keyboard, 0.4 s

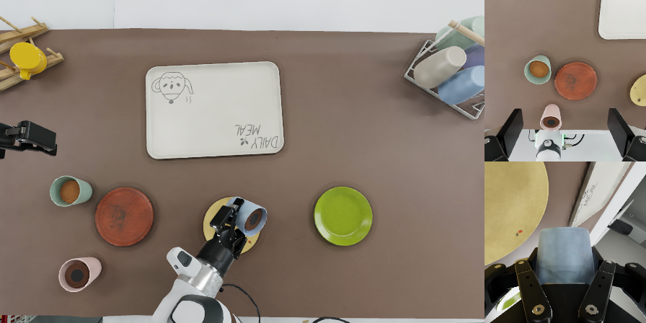R 9 773 -23, 47 46 75, -26 -74 62, 68. L -362 535 82, 4 99 -12, 100 -3 4, 88. Camera 862, 1 99 12, 100 -1 0

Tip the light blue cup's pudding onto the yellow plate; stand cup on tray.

R> a23 f4 w2 i3 q3 j1 x40
